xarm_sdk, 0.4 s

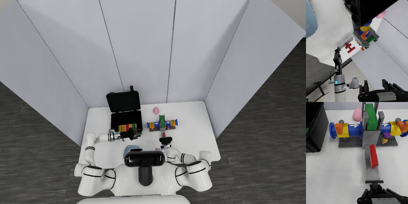R 318 -142 43, 50 4 -87, 7 -100 -1, 14. L 349 68 270, 21 -94 -25, 82 3 58, 43. Camera -125 -44 1376, 56 -1 -83, -4 -100 -2
right.set_servo_cartesian([318.3, -142.1, 42.5, -179.7, -29.8, 3.9])
right.set_gripper_position(193)
left.set_servo_cartesian([348.7, 67.7, 270.2, 113.6, 50.9, 31.2])
left.set_gripper_position(596)

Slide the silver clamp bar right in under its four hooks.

right.set_servo_cartesian([326.2, -141.1, 121.0, -179.2, -30.2, 2.7])
right.set_gripper_position(0)
left.set_servo_cartesian([348.7, 67.6, 270.4, 113.6, 50.9, 31.2])
left.set_gripper_position(603)
